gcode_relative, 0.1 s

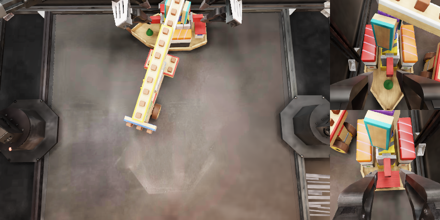R 337 -106 128, -1 71 -71, 100 2 0, 33. L 339 62 130, 4 -70 -71, -100 -4 -2, 36. Camera -29 15 697, 13 0 -99, -1 -100 0

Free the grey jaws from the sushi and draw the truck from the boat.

T1 G91 G1 X-0.1 Y0.0 Z-3.0 A0.0 B0.0 C0.0 S34.3
T2 G91 G1 X-0.2 Y-0.1 Z-2.4 A0.0 B0.0 C0.0 S36.1
